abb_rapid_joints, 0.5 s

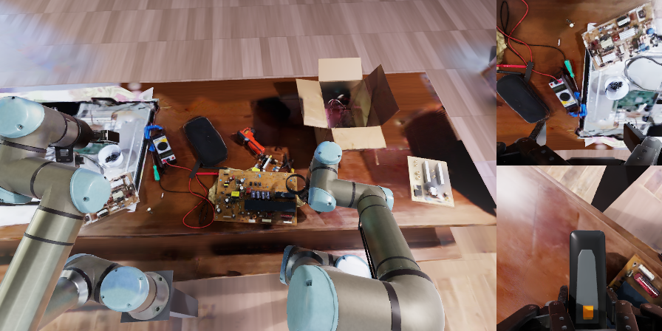R joints 75 -109 143 -125 -90 -50, 311 -277 94, 0 0 -100, -58 81 0, 43. L joints 72 -126 112 -103 -82 -14, 375 385 423, 46 1 -89, 2 100 2, 88. Camera -117 -25 1084, 50 -2 -86, -5 -100 -1
T_ROB_R: MoveAbsJ [75.1,-109.1,143.0,-124.7,-90.4,-50.2], vmax, fine, tool0;
T_ROB_R: g_MoveTo 42.9;
T_ROB_L: MoveAbsJ [71.6,-125.9,112.0,-102.7,-82.0,-14.3], vmax, fine, tool0;
T_ROB_L: g_MoveTo 87.6;

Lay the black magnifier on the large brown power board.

T_ROB_R: MoveAbsJ [100.1,-99.7,136.7,-127.5,-90.7,7.7], vmax, fine, tool0;
T_ROB_R: g_MoveTo 3.2;
